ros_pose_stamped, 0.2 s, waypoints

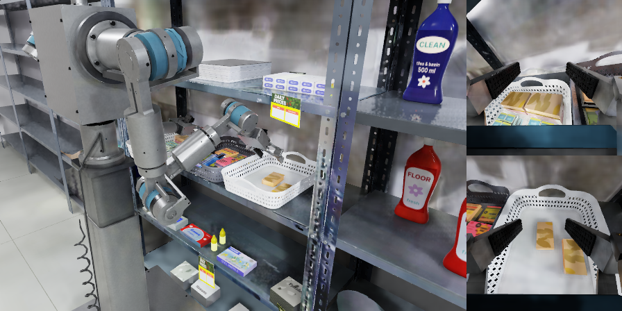R 521 -261 107, 74 12 -66, 17 -99 0, 79. L 535 174 142, 91 36 -20, 29 -91 -30, 84. Camera -352 -954 551, 65 67 -37, 72 -69 1
right_pose: {position: {x: 0.5214, y: -0.2614, z: 0.1068}, orientation: {x: -0.909, y: -0.075, z: -0.408, w: 0.035}}
right_gripper: {position: 0.0787}
left_pose: {position: {x: 0.5350, y: 0.1740, z: 0.1420}, orientation: {x: -0.774, y: -0.022, z: -0.596, w: 0.214}}
left_gripper: {position: 0.0842}

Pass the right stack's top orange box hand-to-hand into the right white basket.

right_pose: {position: {x: 0.5212, y: -0.2622, z: 0.1048}, orientation: {x: -0.909, y: -0.078, z: -0.409, w: 0.032}}
right_gripper: {position: 0.0802}
left_pose: {position: {x: 0.5305, y: 0.2096, z: 0.1111}, orientation: {x: -0.815, y: -0.253, z: -0.487, w: 0.187}}
left_gripper: {position: 0.0863}
